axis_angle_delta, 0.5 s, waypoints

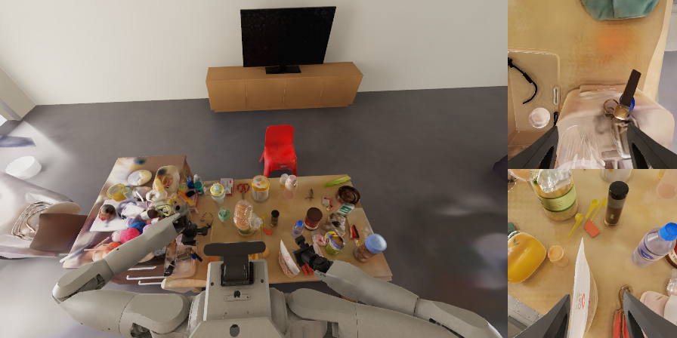R 299 -273 304, 63 33 -71, 46 -89 0, 46. L 395 292 238, -7 -12 -99, -100 -2 7, 60. Camera -50 -58 1395, 64 -1 -77, -3 -100 -2

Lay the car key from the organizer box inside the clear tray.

right position: -0.1 0.1 -0.1; rotation: -0.20 0.77 0.61 0.2; gripper: 4.6
left position: -5.8 3.6 -0.4; rotation: -0.07 -0.27 0.96 7.7; gripper: 6.0
